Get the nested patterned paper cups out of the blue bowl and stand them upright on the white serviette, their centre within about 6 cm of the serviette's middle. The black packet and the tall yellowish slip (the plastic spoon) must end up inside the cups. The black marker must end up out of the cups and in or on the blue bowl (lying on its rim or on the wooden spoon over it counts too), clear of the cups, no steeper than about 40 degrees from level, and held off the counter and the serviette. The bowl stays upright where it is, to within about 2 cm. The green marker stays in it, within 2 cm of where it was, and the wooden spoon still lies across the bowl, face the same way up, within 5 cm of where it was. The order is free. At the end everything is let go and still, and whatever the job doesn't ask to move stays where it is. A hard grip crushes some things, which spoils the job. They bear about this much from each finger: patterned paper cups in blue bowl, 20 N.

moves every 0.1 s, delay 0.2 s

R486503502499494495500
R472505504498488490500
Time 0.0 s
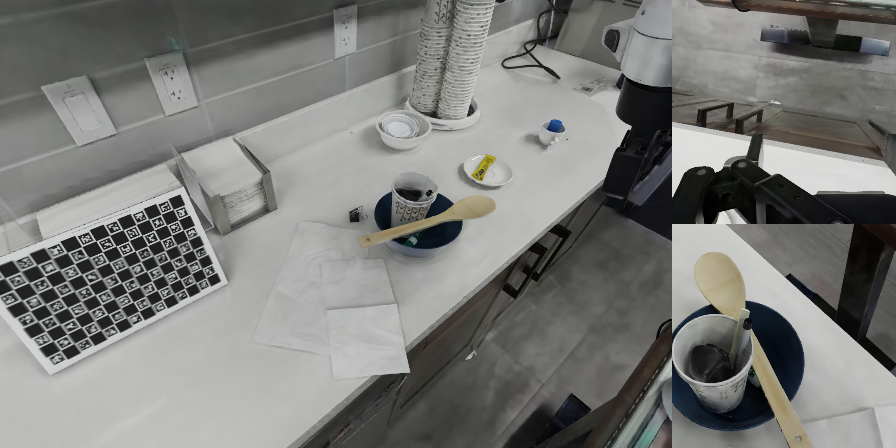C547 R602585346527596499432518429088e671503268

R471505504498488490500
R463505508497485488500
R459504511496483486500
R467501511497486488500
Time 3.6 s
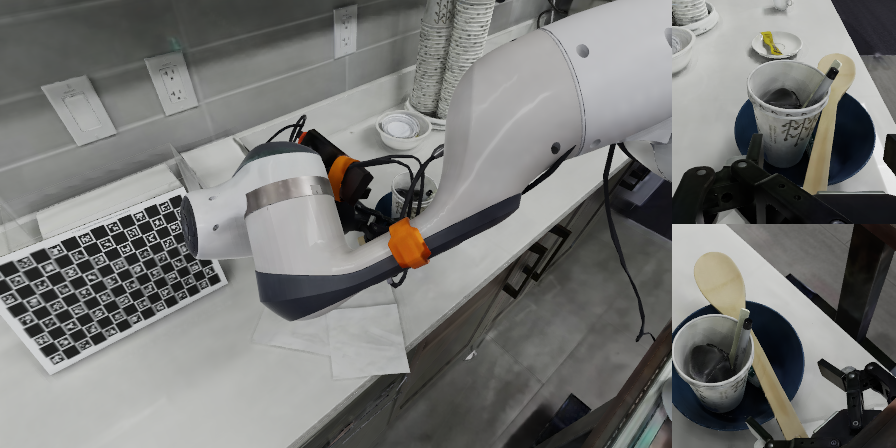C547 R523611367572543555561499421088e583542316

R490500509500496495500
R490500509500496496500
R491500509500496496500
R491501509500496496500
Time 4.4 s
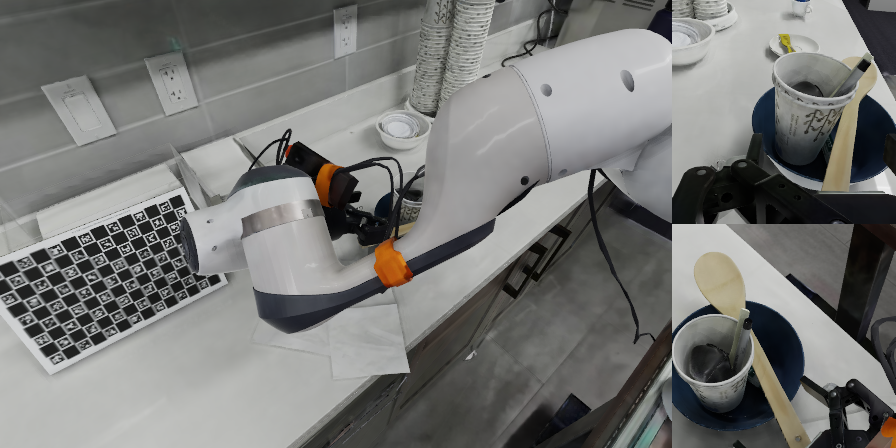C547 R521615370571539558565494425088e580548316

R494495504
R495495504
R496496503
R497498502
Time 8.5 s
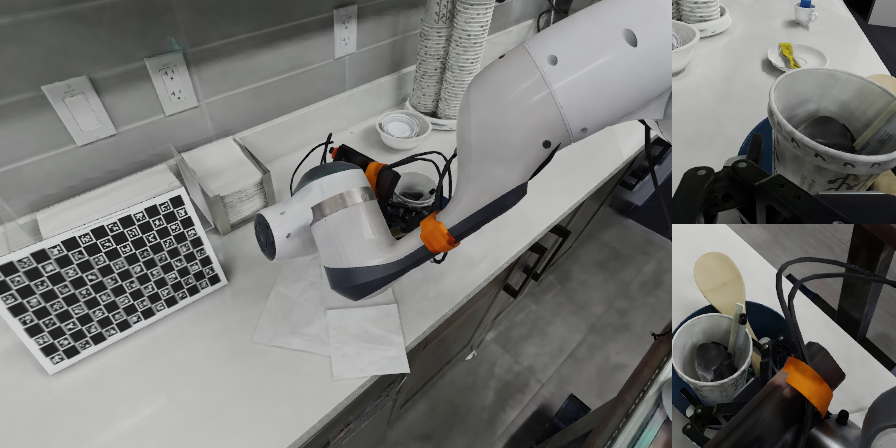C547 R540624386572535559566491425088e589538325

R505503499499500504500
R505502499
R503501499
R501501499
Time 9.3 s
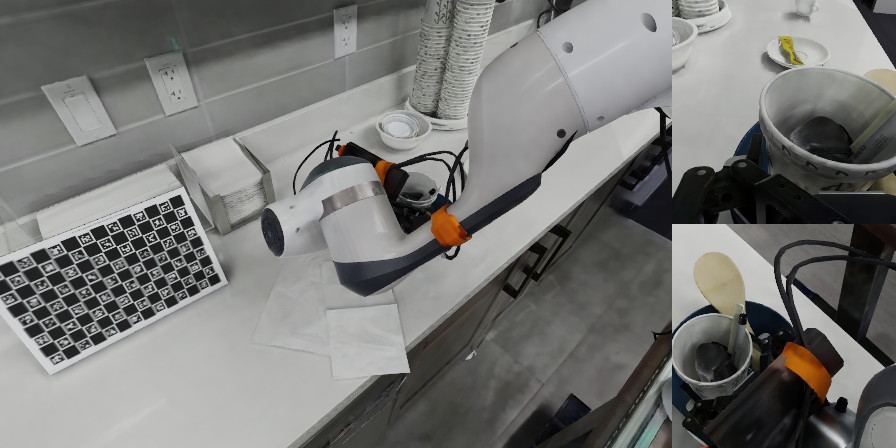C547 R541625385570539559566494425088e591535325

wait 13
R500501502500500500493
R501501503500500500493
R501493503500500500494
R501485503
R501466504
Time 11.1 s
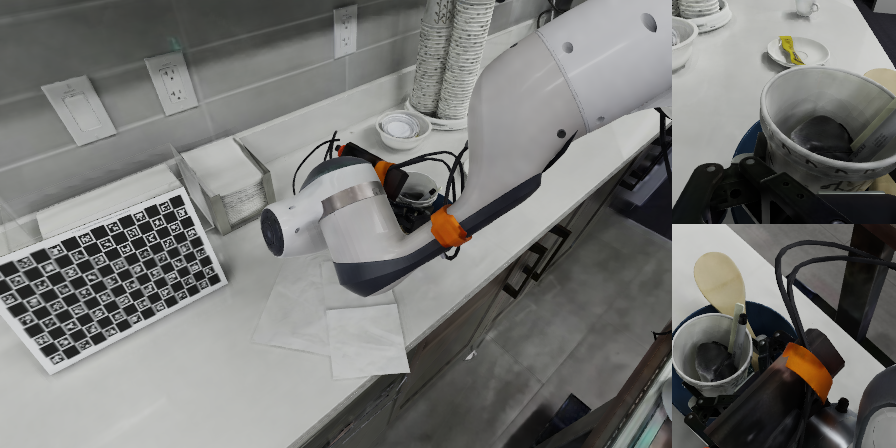C547 R541625385570539559566494425081e591534325

R501447505
R502432505
R504424504
R506443501
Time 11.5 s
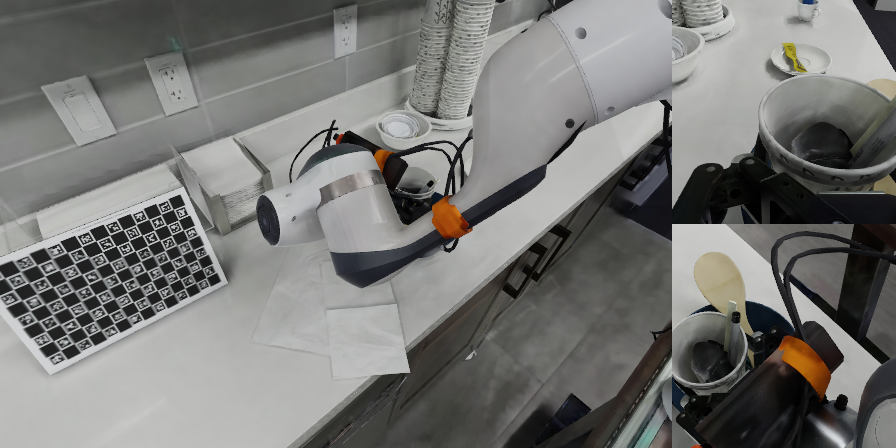C547 R539616387570540560566496425081e593532324

R507464499
R507483498499500497500
R508493498499500496500
R508495498499500496500
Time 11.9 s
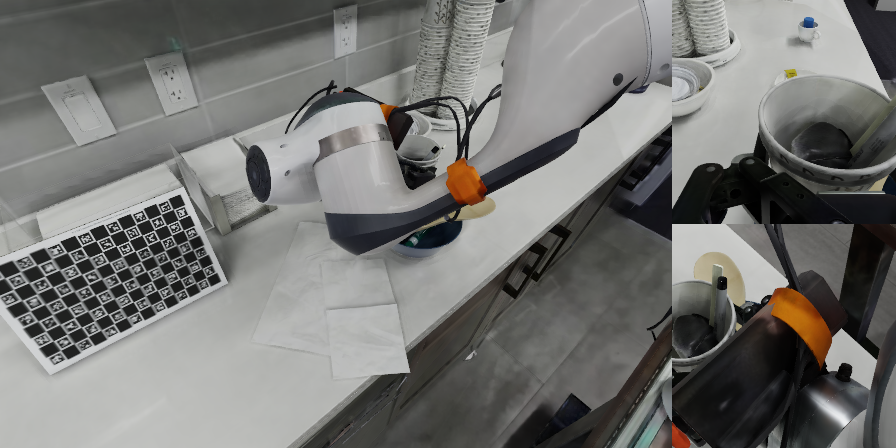C547 R539602388569541560566497425081e596527322

R508495498500500496500
R506496498500500497500
R504497499
R502497499
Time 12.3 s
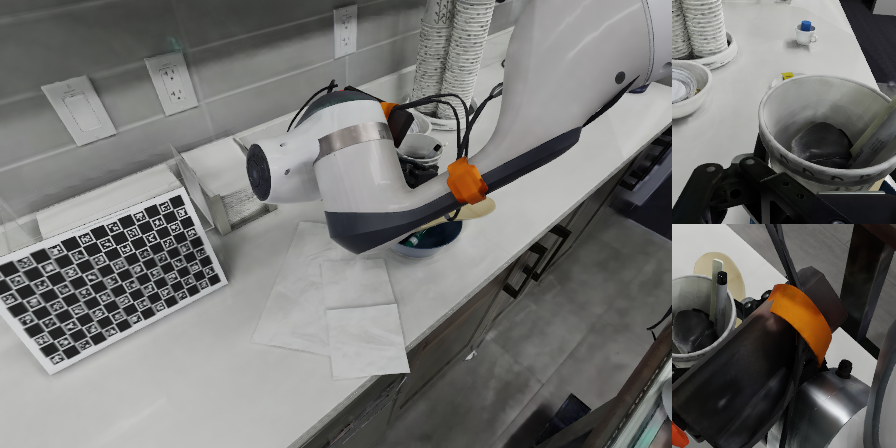C547 R540602388570540559566494425081e596526322

R501498500
R501498500
R500498500
R500498500
R500498501
R500498501
R501498501
hold
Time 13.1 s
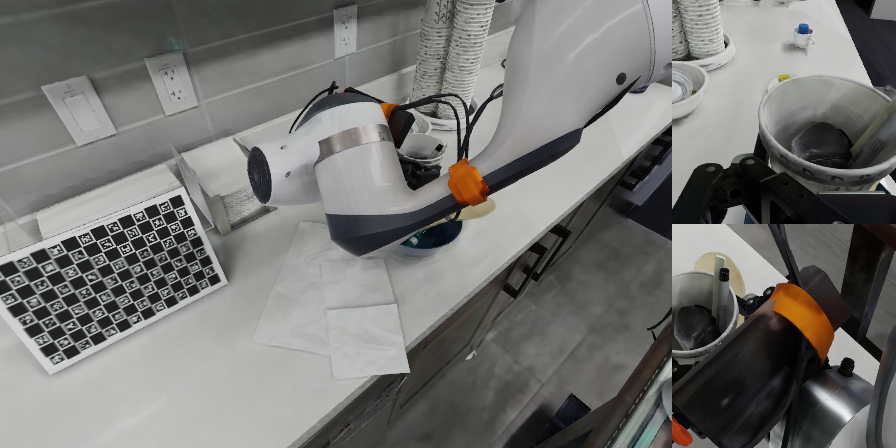C547 R541602387571539559566494425081e596526322

hold
hold
hold
hold
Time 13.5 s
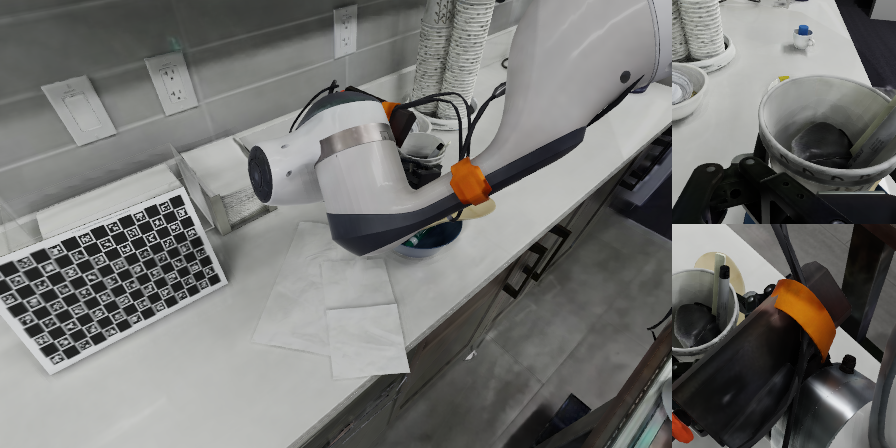C547 R541601387571539559566494425081e596526322

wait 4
R489500490500495500500
R478498479500490501500
R470497469500485501500
R465496464500482501500
R464496463500481501500
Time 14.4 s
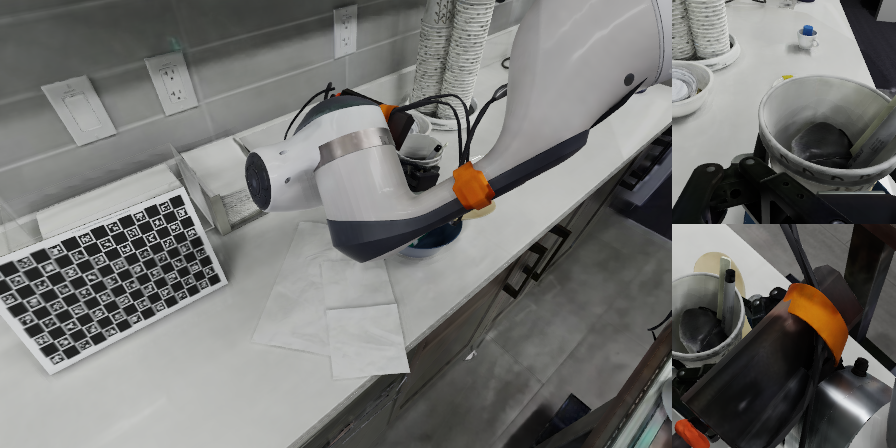C547 R537601383567539563570494429081e596525320

R465496465500481501500
R466496467500482501500
R466496468500482501500
R465497468499482501500
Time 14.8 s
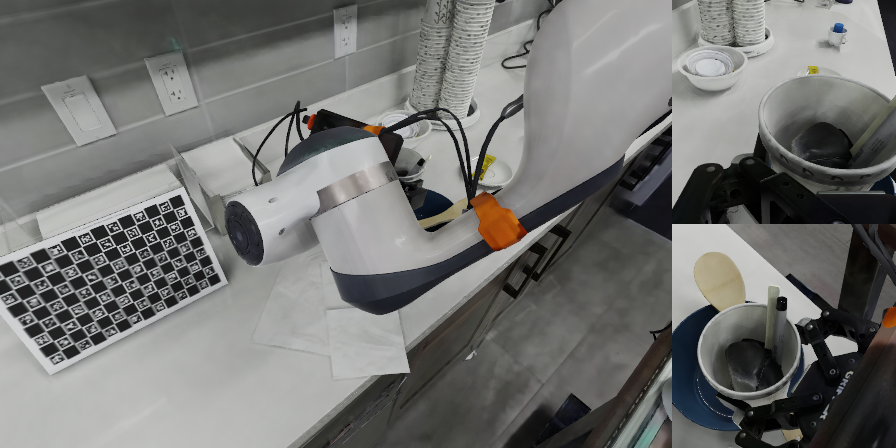C547 R526599372554539575582495443081e596523315

R465497467499482500500
R465497467499482500500
R465497467500482500500
R464500467500482501500
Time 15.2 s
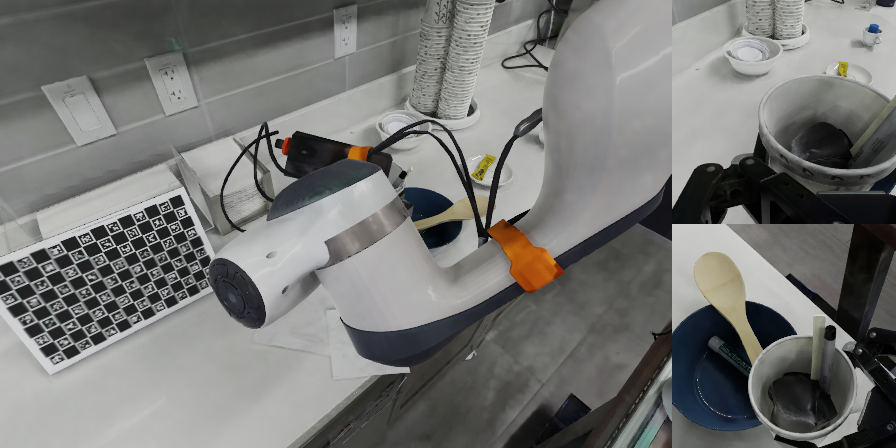C547 R516598361540539583591496458081e596522310

R464502466500481501500
R471504472499485501500
R476513477499487500500
R478521481499489500500
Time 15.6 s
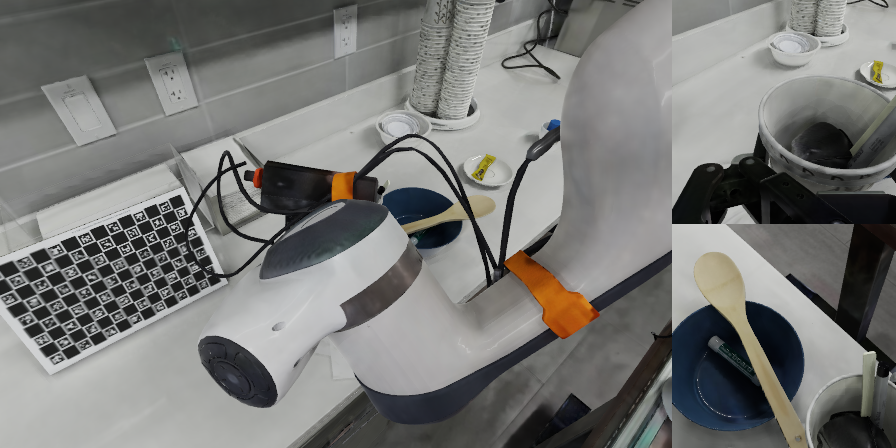C547 R506598351524538589597497475081e595521307

R483534488499492500500
R487544492499495500500
R490540496499497501500
R491540499
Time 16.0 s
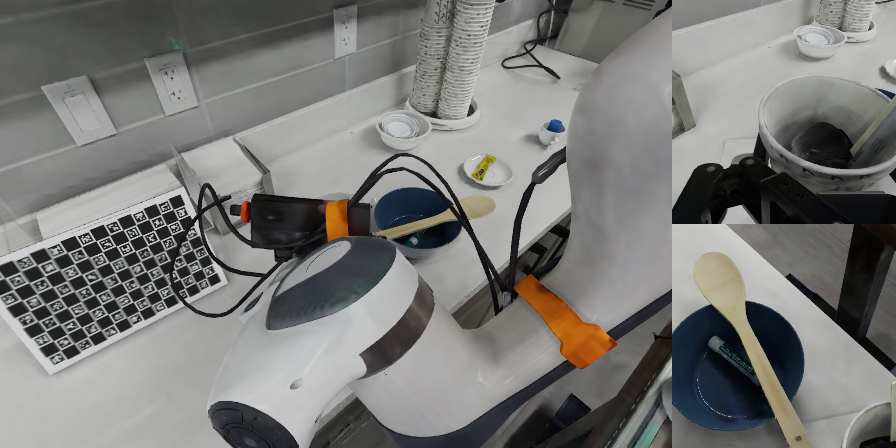C547 R502603346516538591599496484081e594522305

R492537500
R492534500
R492531499
R492524498
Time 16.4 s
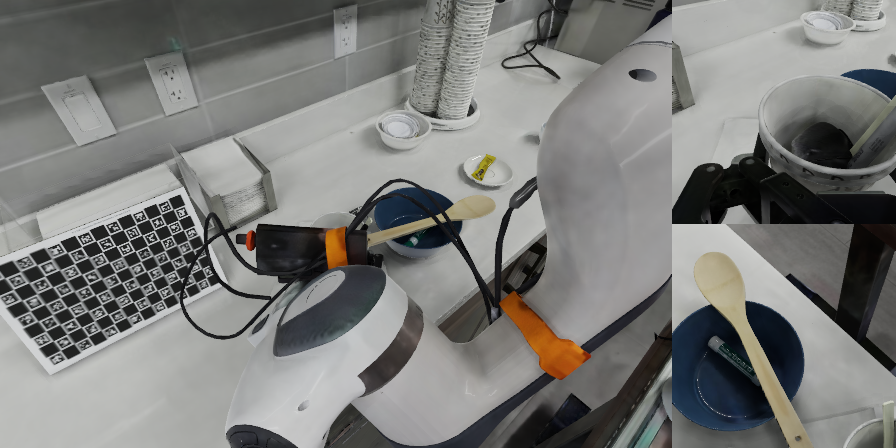C547 R502613346515539591599495486081e592525306

R492521498
R492519498500501503500
R492518499500501503500
R491516499500501503500
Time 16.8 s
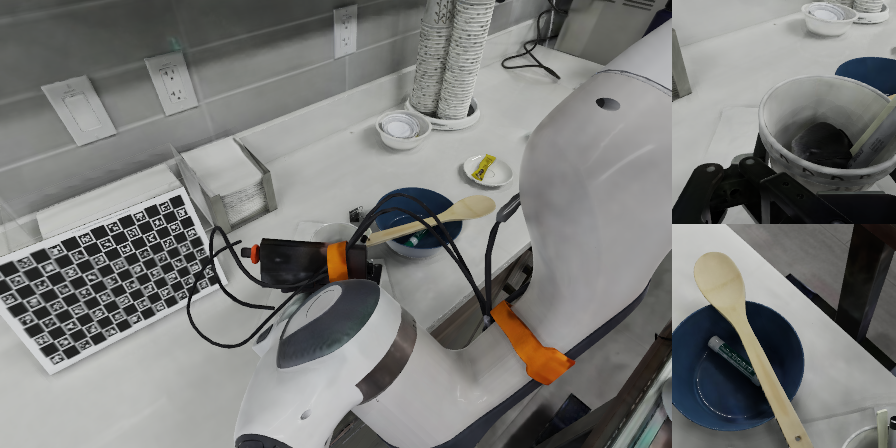C547 R502618346515539591599494486081e590527307

R491516499500501503500
R491516499500501503500
R490517498500501503500
R490516498499501503500
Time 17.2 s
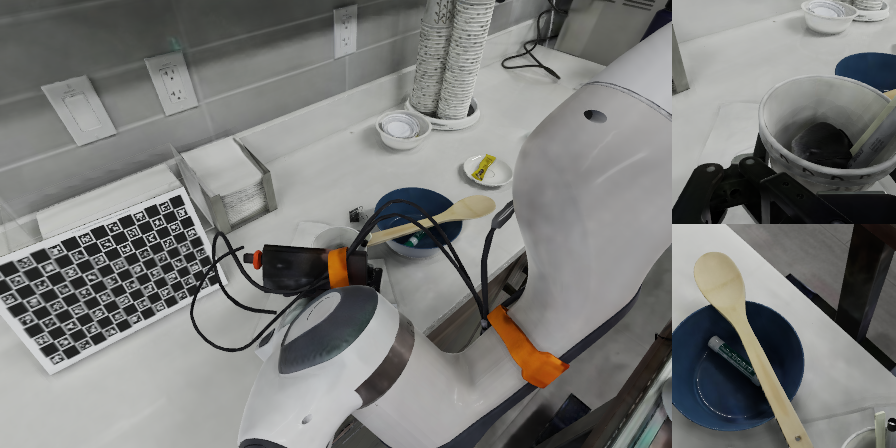C547 R502620346515538591599494486081e589528307

R490514498499501504500
R490511499499501504500
R490509499500501504500
R490509499500501503500
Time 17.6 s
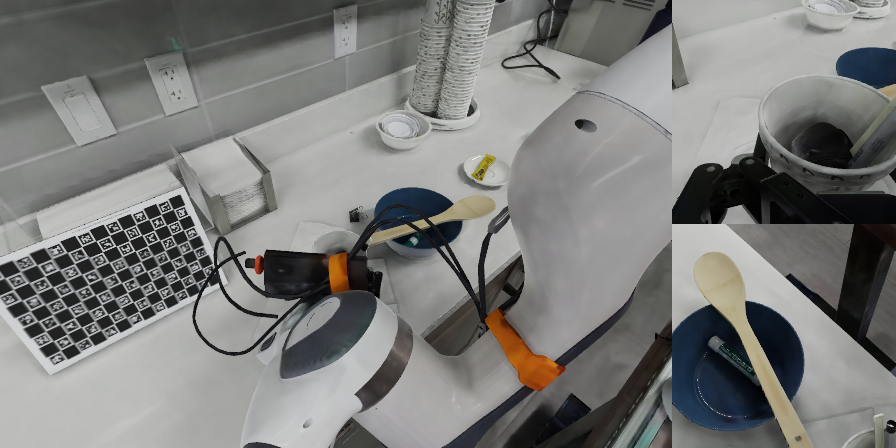C547 R502622346515538591599494486081e588529307

R490509499500501503500
R491508499
R493506499
R496503500
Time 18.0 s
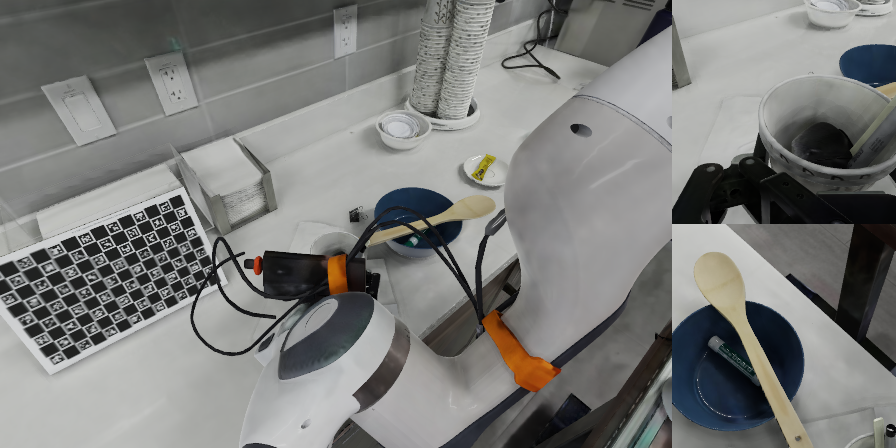C547 R501623346514539591599496486081e588530306

hold
hold
hold
hold
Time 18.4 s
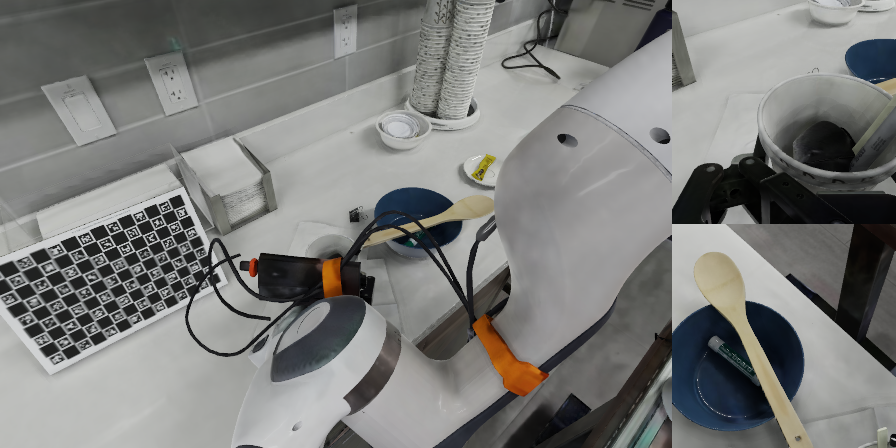C547 R499624346515539591599497485081e586532306

R502500500
R502500500
R502500500
R502500500
R502500500
R502500500
R502500500
R502500500
R502500500
R502500500
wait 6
R502499500500500500507
R504499500500500500507
R502496492500500500506
R501492485
R499485473
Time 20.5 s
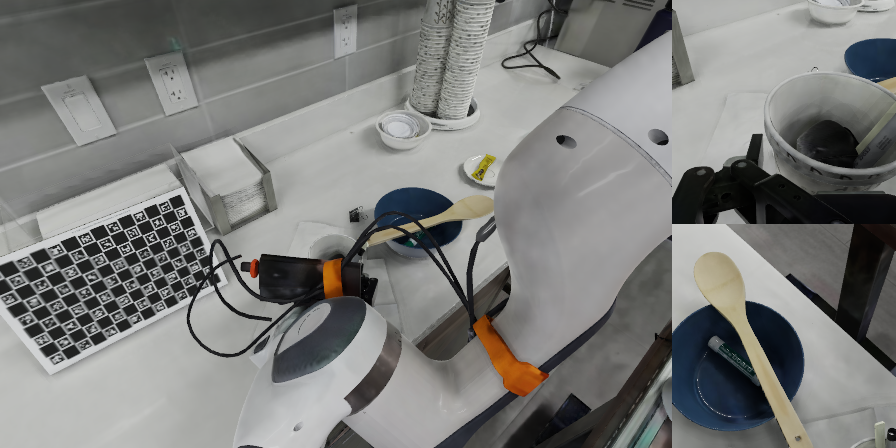C547 R500625346515539591599497485088e586532305

R498478464499502501500
R499463467497506505500
R499452475494511509500
R502450485492515514500
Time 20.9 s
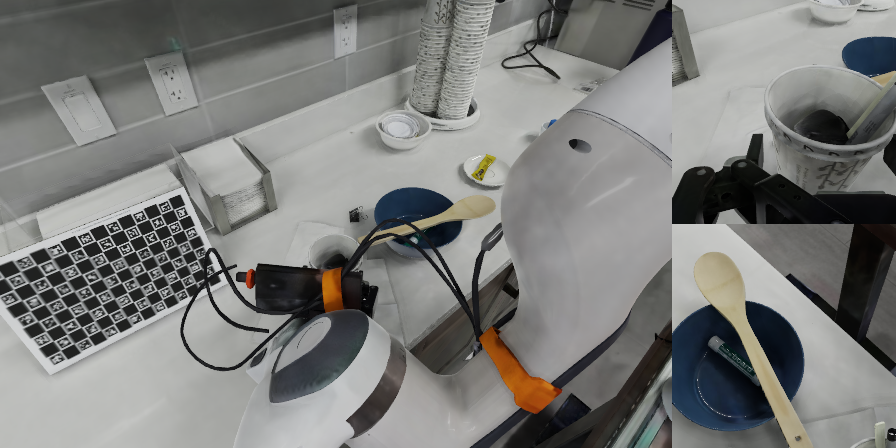C547 R499621338514540591599498486088e587530304

R505453492490518516500
R509466494489519517500
R512477494489520518500
R513487493489519517500
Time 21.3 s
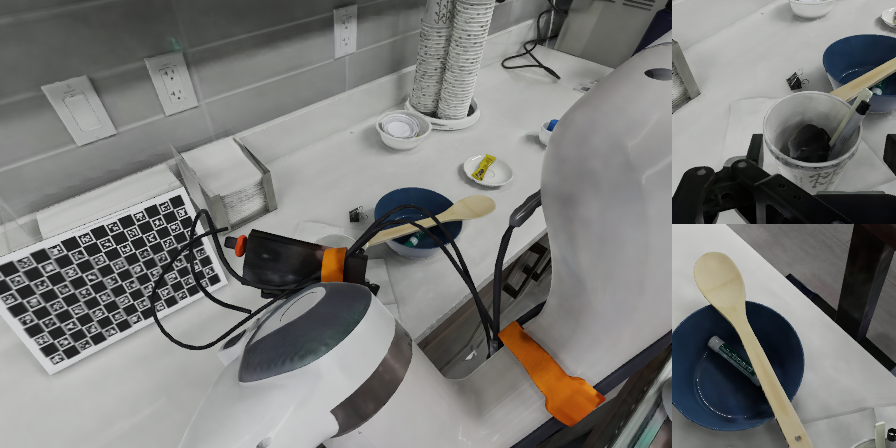C547 R500607335520549585595510471088e591525302

R511493492490517515500
R509495491491514514500
R506497491492512513500
R505497492492511513500
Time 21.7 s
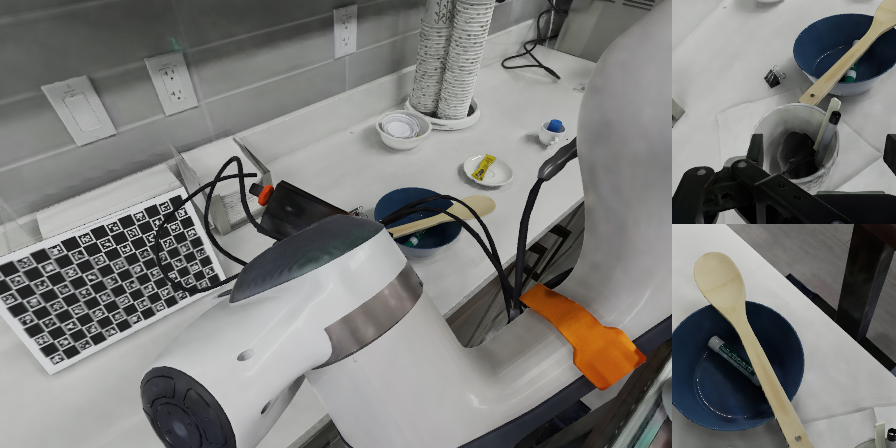C547 R504604334526559576586521454088e595521304

R506497492492511513500
R506497493493509511500
R505498495495506508500
R503499496497503505500
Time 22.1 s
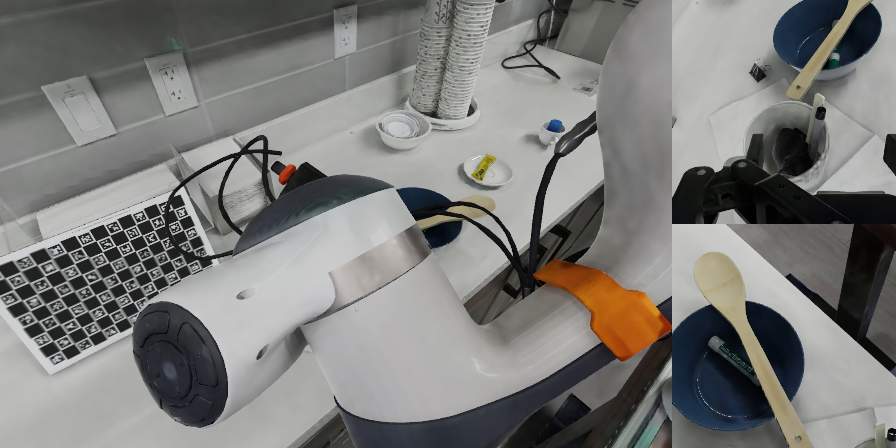C547 R505603332528567569578527443088e597519305

R502501496497501503500
R501502495498501503500
R501501496498500502500
R501500497
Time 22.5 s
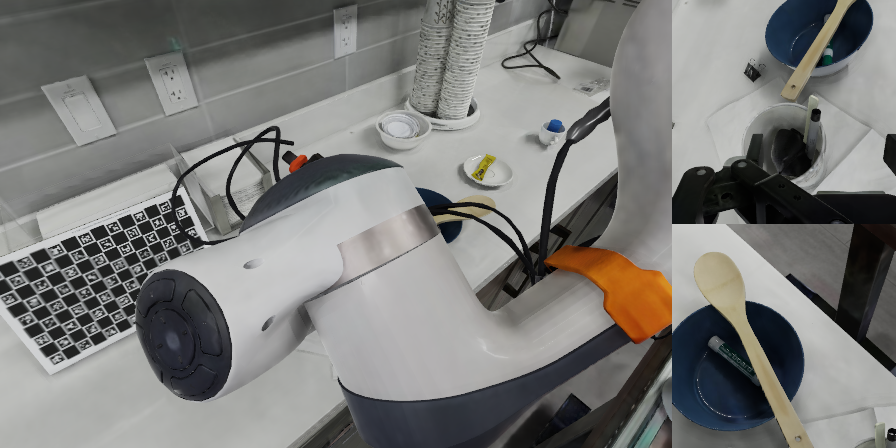C547 R506603332527569567576528441088e599518305

R501499499
hold
hold
hold
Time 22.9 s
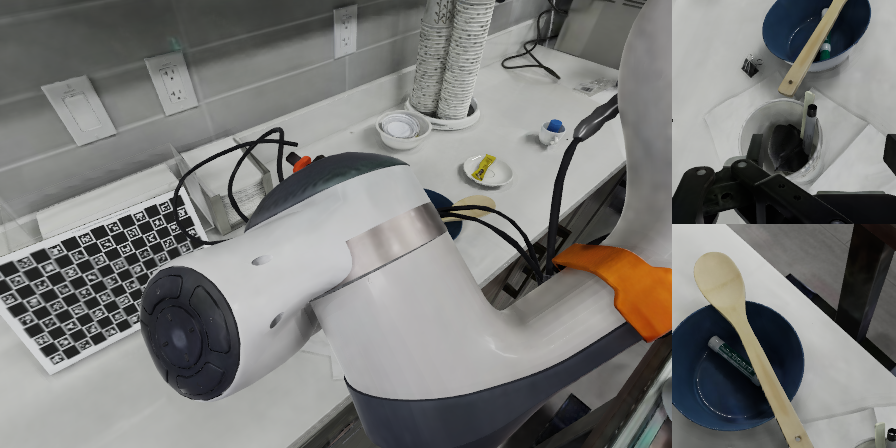C547 R506603331526570567575528441088e599517305

hold
hold
R501505506499502499460
R504510513498504497460
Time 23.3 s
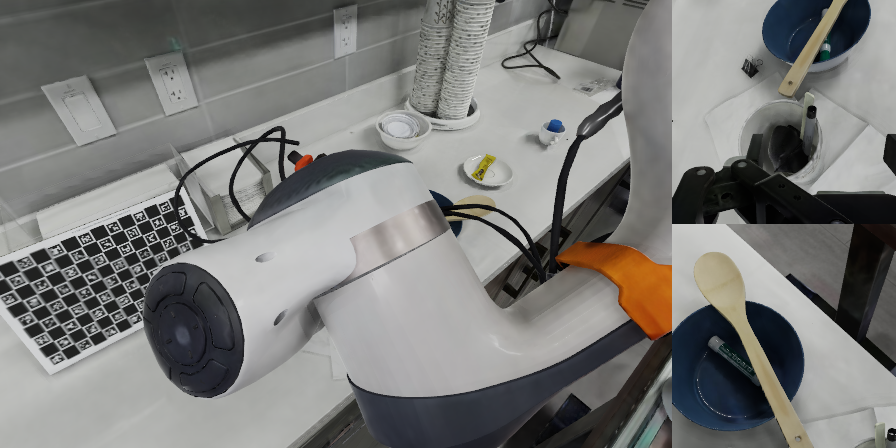C547 R506603331526570567575528441088e600517306

R506515518497506496460
R506517520497506495460
R503516516497505495463
R501515512498503496472
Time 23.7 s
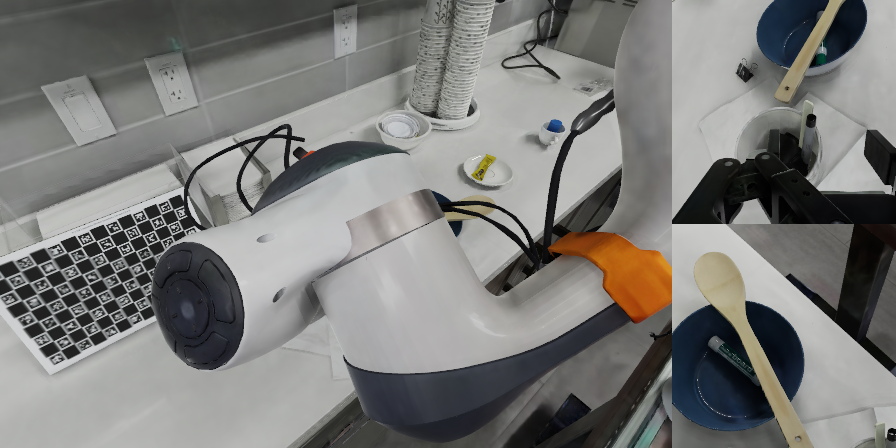C547 R509605335530571564573526437056e600517307

R499512509498502496482
R498511507499501497492
R497508505
R497509505
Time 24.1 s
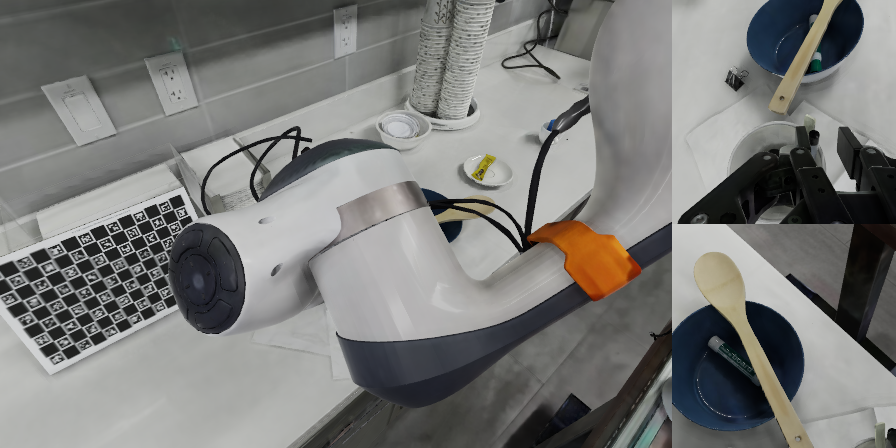C547 R511608338534571562571524434027e599518309

R497509506
R498510507
R498511508
R498509506
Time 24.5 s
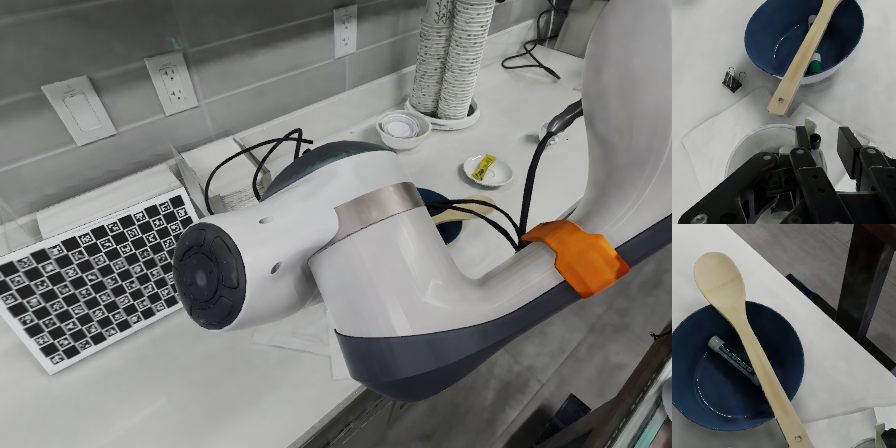C547 R511609339535571562571523434027e599519309

R497507504
R496505503
R496505502
R496505502
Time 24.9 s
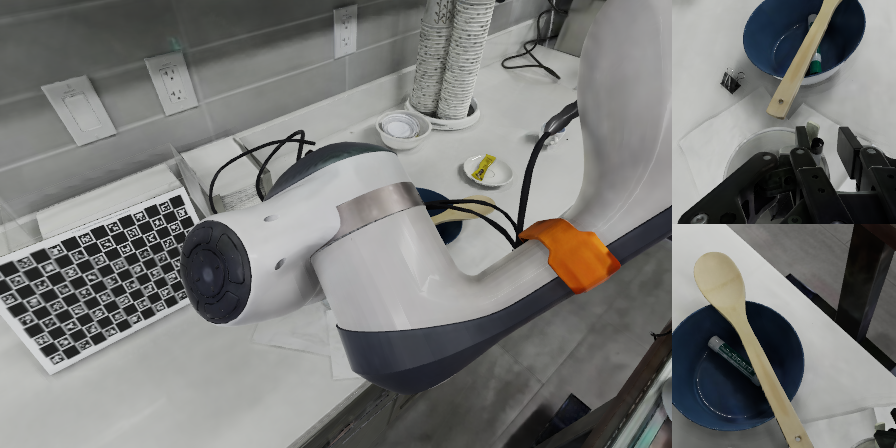C547 R512611340535571561571523433027e598519310

R496505502
R496504502
R496502502
R495500501
R495498500
R495497500
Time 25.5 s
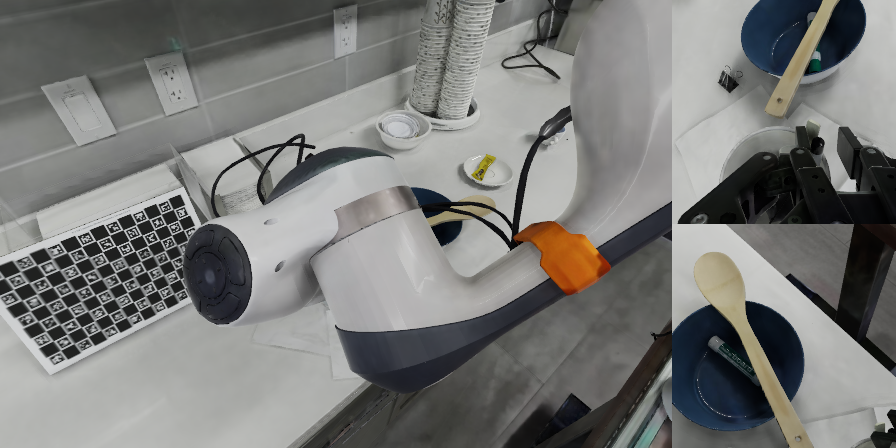C547 R512612341535571561571522433027e598520310

R497497501
R499498501
R500499502
hold
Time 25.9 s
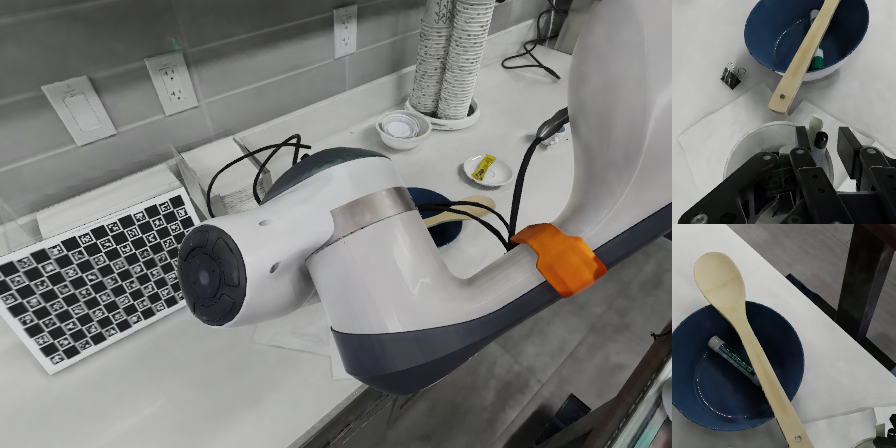C547 R511612340535571561572522434027e597520310

hold
hold
R502499500
R502498500
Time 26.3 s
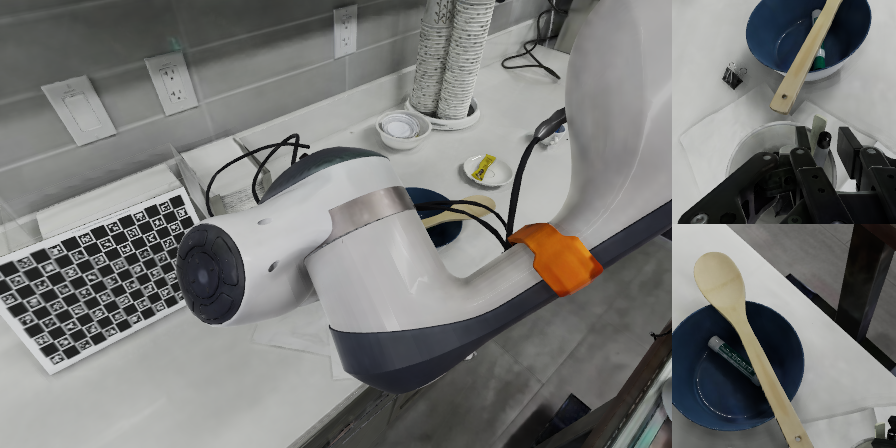C547 R510612341535571561572522434027e597520310

R502498500
R502498500
hold
hold
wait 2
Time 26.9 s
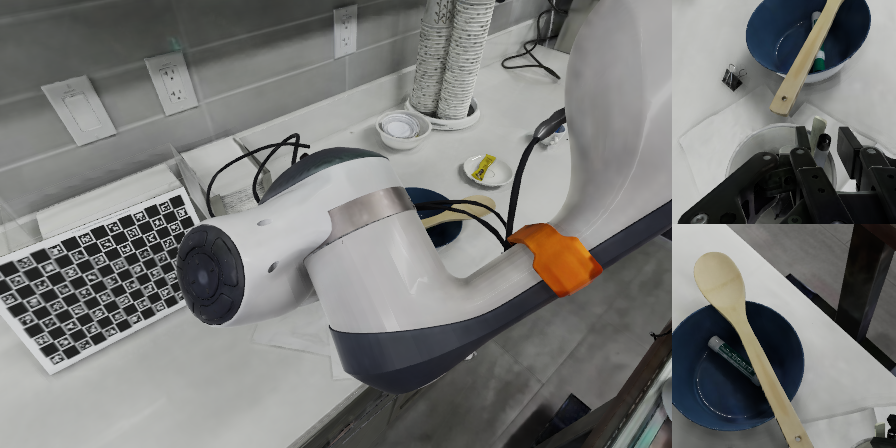C547 R511612341535571562572522434027e597520310

R500500499500500500473
R500500499500500500473
R500500500500500500475
R500500500500500500485
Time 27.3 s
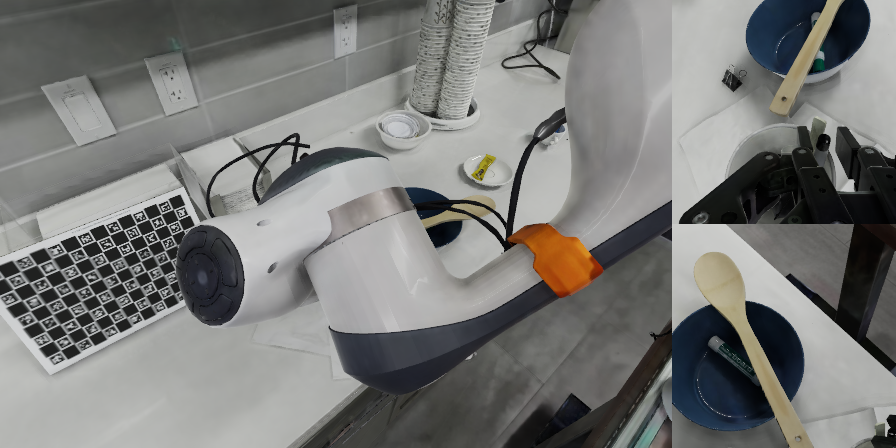C547 R511612341535570562572522434015e597520310

R500500500499500500492
R500500500499500500492
R500500500499500500492
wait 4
R505491500
R508481501
R515463502
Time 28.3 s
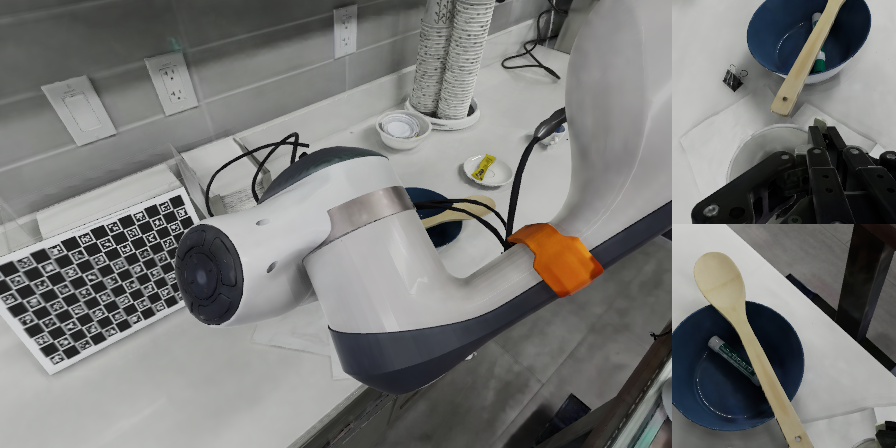C547 R510611341535570562572522434008e598520310

R522448503
R527438502
R531435502
R533437502
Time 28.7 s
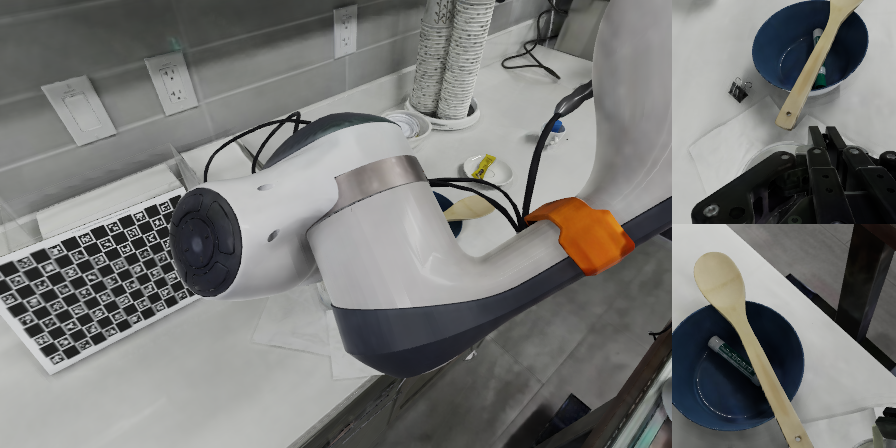C547 R513599343535571561572521434008e602516309

R535440503
R528461502
R521480501
R515497499
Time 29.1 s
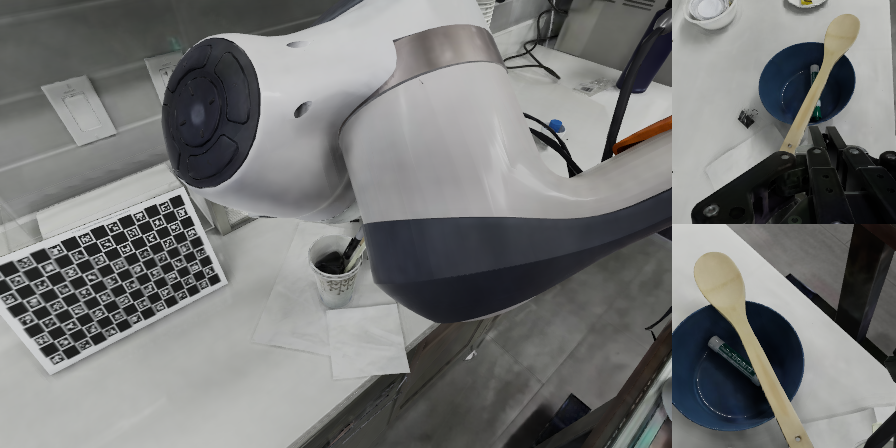C547 R519580344535571561572522434008e610509306

R512505499
R510507499
R509505499
R507502499
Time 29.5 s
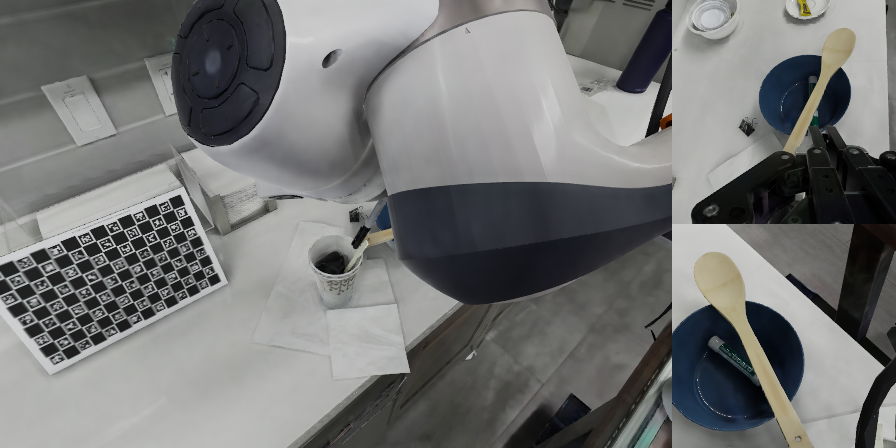C547 R521578344535571561572521434008e613507305

R504500499
R502499499
hold
R498501500
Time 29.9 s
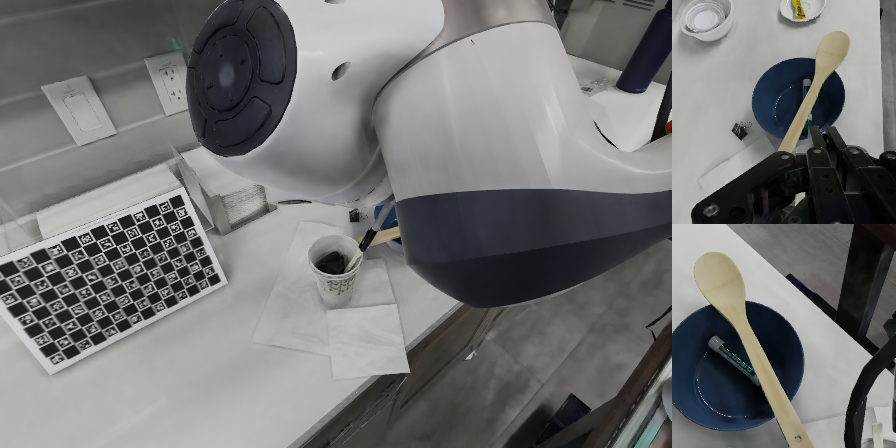C547 R523579343536570561572520434008e614507304

R497502500
R497502500
R498502500
R498501500
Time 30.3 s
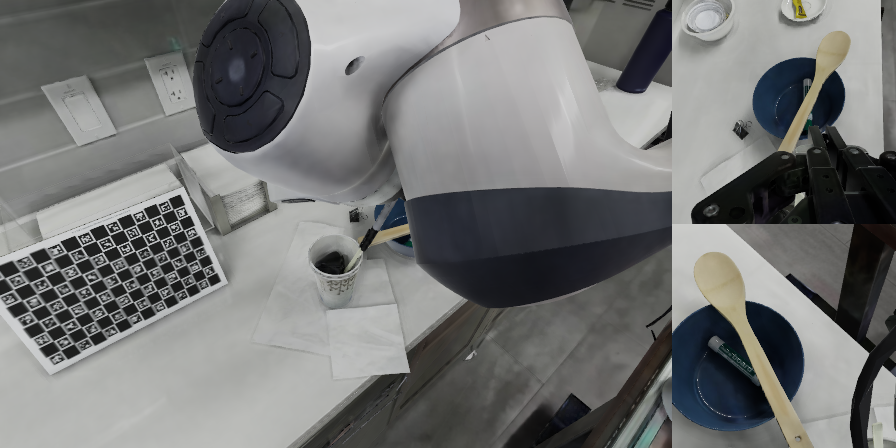C547 R523579343535571561572521434008e615506304

hold
hold
hold
hold
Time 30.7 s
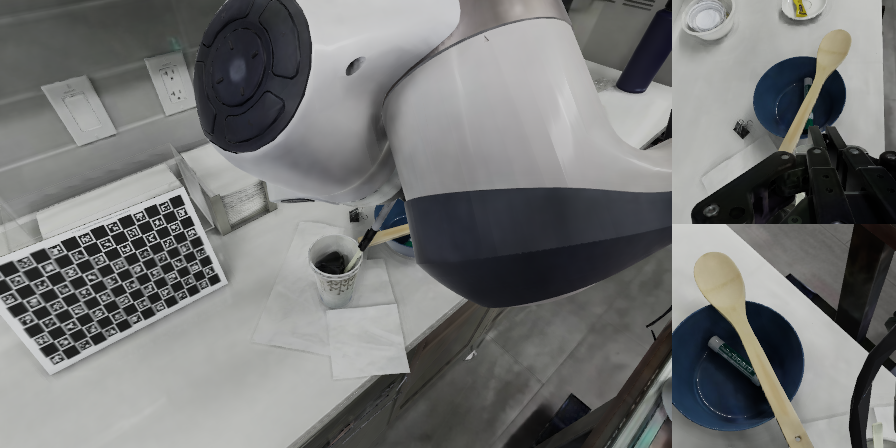C547 R523579343535571561572521434008e616506304

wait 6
R505495511495501503492
R512489523489503507492
R516485527487503507492
R524483536485502508492
R529486537485501509492
